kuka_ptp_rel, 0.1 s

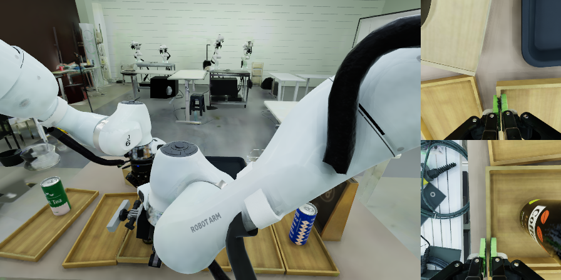R joints 19 8 45 -131 -3 148 -22, 230 113 50, 0 20 -98, 100 -1 0, 6. L joints -3 1 -19 -133 -1 135 -21, 476 222 49, 0 0 -100, -1 -100 0, 6. Camera -85 -19 558, 90 1 -44, 2 -100 2

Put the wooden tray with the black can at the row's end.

R: PTP_REL {A1 -0.24, A2 0.17, A3 -0.11, A4 -0.93, A5 -0.14, A6 0.99, A7 -0.27}
R: GRIP(0.0)
L: PTP_REL {A1 -0.28, A2 0.96, A3 -0.16, A4 0.08, A5 0.46, A6 0.85, A7 -0.78}
L: GRIP(0.0)
